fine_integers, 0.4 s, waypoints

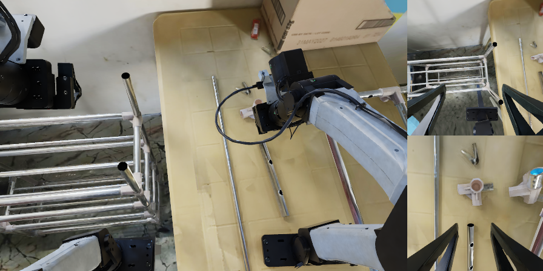R 309 -167 90, 28 4 -96, 21 -98 2, 56. L 268 272 309, 44 0 -90, -1 -100 -1, 98. Camera 22 23 686, 38 -3 -92, -4 -100 2
30855,-16667,8972,-30806,-3315,-4482,5610,26781,27247,30863,-30546,193,-7074,9819

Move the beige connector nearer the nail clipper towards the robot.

34997,-16023,9923,-30359,-3669,-5442,5682,26774,27240,30868,-30549,193,-7074,9820
